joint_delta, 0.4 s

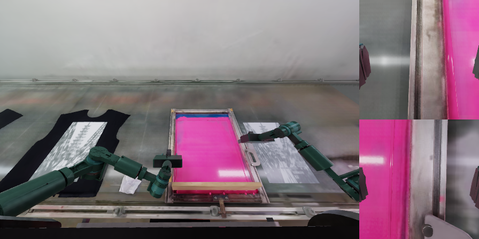R joints -92 48 91 -101 37 74 22, 509 -465 85, 39 4 -92, 1 -100 -4, 80. L joints 38 96 17 -76 -18 88 -115, 407 63 86, 63 2 -78, 0 -100 -2, 80. Torso joints 30. Base. Camera 60 -3 833, 66 0 -75, 0 -100 0

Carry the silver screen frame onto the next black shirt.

R487505500524500464491500 L506513513545500470496500 B500500500
